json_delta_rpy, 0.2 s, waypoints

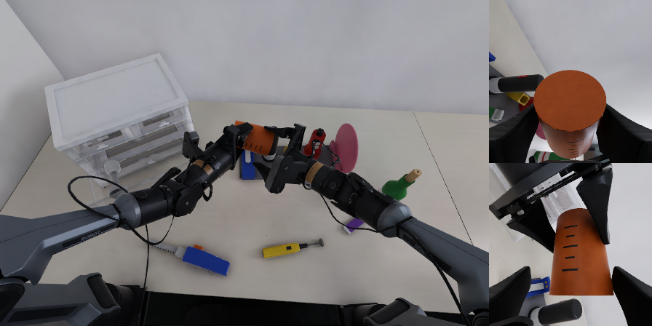R 338 -30 247, 63 73 -27, 60 -24 77, 87. L 357 23 255, 83 -52 -21, 9 -25 97, 64. Camera 3 -2 709, 53 3 -85, 7 -100 1

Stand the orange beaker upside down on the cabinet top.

{"right": {"position": {"x": -16.4, "y": -15.9, "z": 8.1}, "rotation": {"roll": -0.4, "pitch": -0.8, "yaw": -0.9}, "grip": 0.59}, "left": {"position": {"x": 2.9, "y": 5.9, "z": 1.3}, "rotation": {"roll": 2.4, "pitch": -0.2, "yaw": -0.1}, "grip": 0.23}}
